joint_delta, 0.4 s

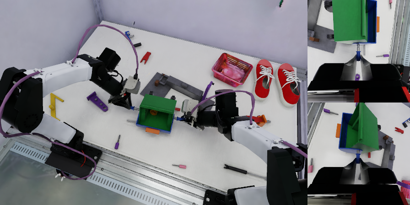R joints 27 83 37 -1 -50 -57, 238 -55 80, 3 88 -47, 96 11 27, 11. L joints -10 78 48 -46 46 67, 220 163 88, 2 -74 -67, -99 -9 6, 11. Camera -153 -67 800, 50 17 -85, 33 -94 1

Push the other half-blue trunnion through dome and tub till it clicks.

R500500500500500500489 L502511490516501503489
